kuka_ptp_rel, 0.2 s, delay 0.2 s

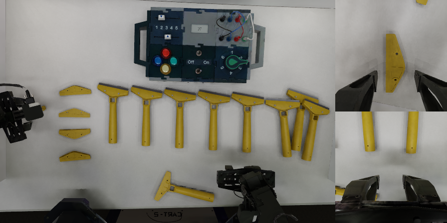R joints 21 -8 58 -1 42 -157, 192 -214 113, -1 0 -100, -2 -100 0, 44. L joints 27 30 22 0 37 101, 350 466 32, 1 0 -100, -97 -23 -1, 51. Camera 431 -9 875, -8 1 -100, 0 -100 -1

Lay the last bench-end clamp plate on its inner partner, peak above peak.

R: GRIP(44.3)
L: PTP_REL {A1 0.03, A2 0.81, A3 0.00, A4 -0.07, A5 -0.86, A6 -0.44}
L: GRIP(51.7)
